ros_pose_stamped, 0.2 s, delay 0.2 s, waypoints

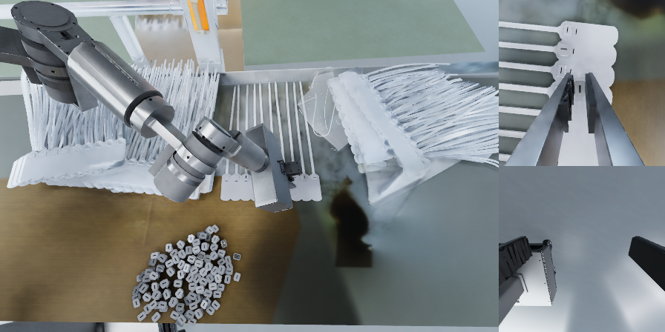R 416 -525 110, 1 0 -100, 0 -100 0, 96. L 710 150 31, 49 -10 -87, -21 -98 -1, 10. Camera 555 -1 556, 13 40 -91, 94 -33 -1
right_pose: {position: {x: 0.4160, y: -0.5249, z: 0.1103}, orientation: {x: -1.000, y: -0.001, z: -0.006, w: 0.002}}
right_gripper: {position: 0.0960}
left_pose: {position: {x: 0.7101, y: 0.1495, z: 0.0310}, orientation: {x: 0.961, y: -0.103, z: 0.256, w: 0.023}}
left_gripper: {position: 0.0105}

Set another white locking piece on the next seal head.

left_pose: {position: {x: 0.7375, y: 0.1671, z: 0.0300}, orientation: {x: 0.961, y: -0.099, z: 0.256, w: 0.028}}
left_gripper: {position: 0.0000}
